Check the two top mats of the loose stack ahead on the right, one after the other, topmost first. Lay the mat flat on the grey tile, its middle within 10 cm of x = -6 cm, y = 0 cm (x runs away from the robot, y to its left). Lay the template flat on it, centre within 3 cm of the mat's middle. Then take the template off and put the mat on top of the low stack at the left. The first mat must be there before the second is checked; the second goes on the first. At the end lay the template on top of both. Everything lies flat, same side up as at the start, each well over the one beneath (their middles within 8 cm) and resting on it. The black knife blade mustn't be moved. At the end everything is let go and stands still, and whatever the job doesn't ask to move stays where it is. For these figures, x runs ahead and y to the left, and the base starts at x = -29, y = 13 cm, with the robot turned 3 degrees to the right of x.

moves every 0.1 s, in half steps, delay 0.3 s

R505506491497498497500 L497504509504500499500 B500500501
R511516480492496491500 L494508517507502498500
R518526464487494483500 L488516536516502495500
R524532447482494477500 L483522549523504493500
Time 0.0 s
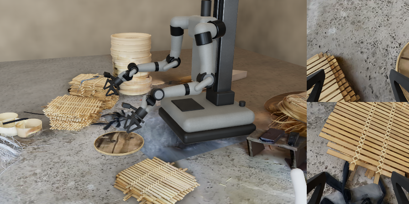C521 R416676751424564491470477593089e532626776 L465684619435569468473518595089e572627663

R529538434477492473500 L476526566528506493500
R534542423474488470500 L472526571530506491500
R537544422473488468500 L473528575532506492500
R534544423473488468500 L470526576532506492500
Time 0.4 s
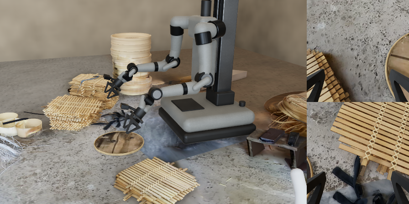C521 R419681745432571483465489593089e531625775 L463687626437574477474509596089e569626665

R533540422473490468500 L473526575532506492500
R533538422475490468500 L472526577532506492500
R529532427475490473500 L473522567530504493500
R526528435477490475500 L475518561527504494500
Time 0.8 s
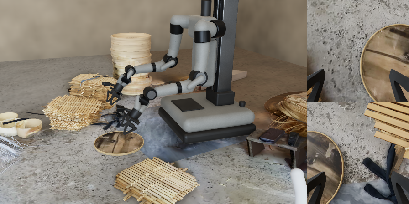C521 R426690730451580465459514590089e526623770 L458694640441581495477490597089e561624667

R520520454483494482500 L482510542520502496500
R512512466489496490500 L486506529513502498500
R504504480493498496500 L491502514507502498500
R501500492 L496500507
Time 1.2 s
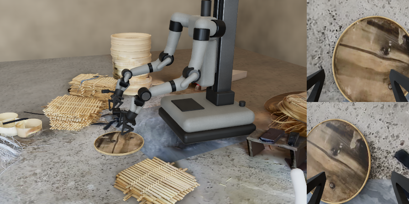C521 R433697718470581450458535583089e520619764 L454699653446583512480474594089e553620669

L496496501
hold
hold
hold
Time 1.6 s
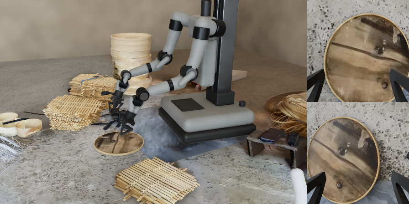C521 R434698714473580447458539582089e517617762 L453699655447584516480470593089e550619669

hold
B499497506
B498494512
B497491516
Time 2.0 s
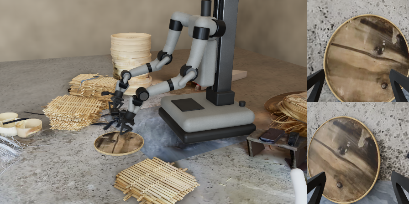C521 R434698714473580447458540581089e517617762 L453699655447583516480470593089e550618669

B496489518
B495488518
B495488518
B495488518
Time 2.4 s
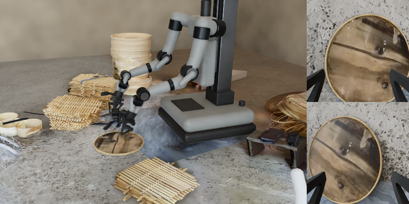C521 R434698712474580446456540581089e517617762 L454699654447583515478469593089e550618670

B495488518
B495488518
B496491512
B497494507
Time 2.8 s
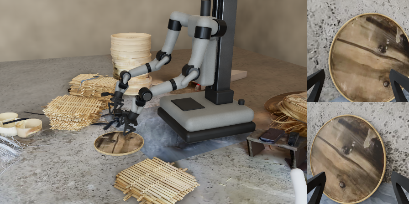C521 R435698710476580445453540579089e515617763 L457699653446583513475469592089e553618672

hold
hold
hold
R499514502e500514500 L500514500e502516501
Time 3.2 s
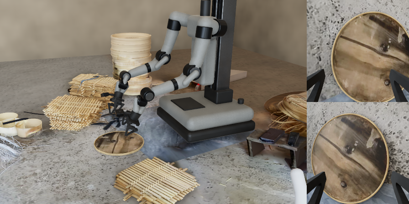C521 R435698708478580444451540578089e515617764 L459699652446583512473469591089e554619674

R500528500e500528500 L500528500e502530501
R500540500e500540500 L501540498e502542501
R502546501e500544500 L501542498e502544501
R501546503e500544500 L501544498e502544501
R501546503e500544500 L499542497e502544501
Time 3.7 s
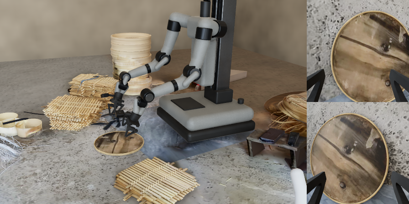C521 R435700708478580444451540577089e514619764 L459701652446583512473469591089e554621674

R502546501e500544500 L499542497e502546501
R502546501e500544500 L499542497e502546501
R499546502e500544500 L499542497e502546501
R498546504e500544500 L498542499e502546501
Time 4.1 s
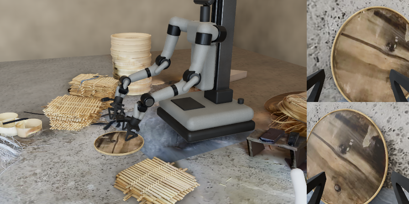C521 R435707708478580444451540577089e514626764 L459708652446583512473469591089e554628674

R499546502e500544500 L498542499e502544501
R499546502e500544500 L500544500e502544501
R501546503e500544500 L500544500e502544501
R501534503e502532501 L498530499e502532501
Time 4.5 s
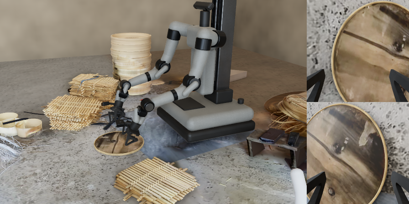C521 R435714708478580444451541577089e514633764 L459715652446583512473469591089e554635674

R499520502e500520500 L498518499e502520501
R501512503e500512500 L500510500e502512501
R499508502e502512501 L500508500e503512499
R498508499e501514503 L497506501e503514499
